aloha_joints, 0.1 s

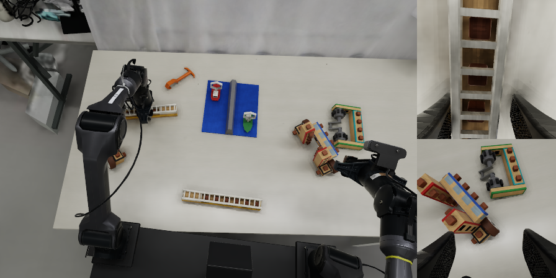R joints -14 53 -38 4 40 -6, 249 -351 230, 63 -11 -77, -17 -99 0, 62. L joints -1 134 -97 1 58 -104, 447 298 17, 0 1 -100, 98 22 0, 51. Camera -38 35 950, 39 3 -92, 11 -99 2
[-0.015, 2.333, -1.688, 0.014, 1.016, -1.813, 0.51, -0.238, 0.928, -0.655, 0.071, 0.698, -0.111, 0.62]

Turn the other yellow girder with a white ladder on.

[-0.015, 2.316, -1.706, 0.014, 1.053, -1.813, 0.52, -0.238, 0.928, -0.655, 0.071, 0.698, -0.111, 0.63]
